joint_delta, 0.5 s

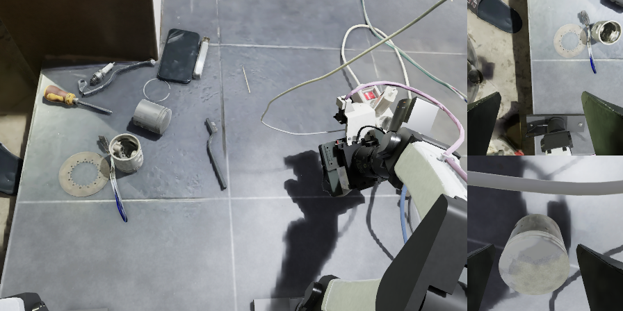R joints -26 85 46 -32 -17 -40, 259 -329 36, 40 12 -91, 28 -96 0, 86. L joints 12 85 109 -88 6 11, 272 275 303, 45 -2 -89, -1 -100 1, 87. Camera -3 -3 711, 42 -13 -90, -6 -99 12

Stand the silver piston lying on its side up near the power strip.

R492448650311424463501
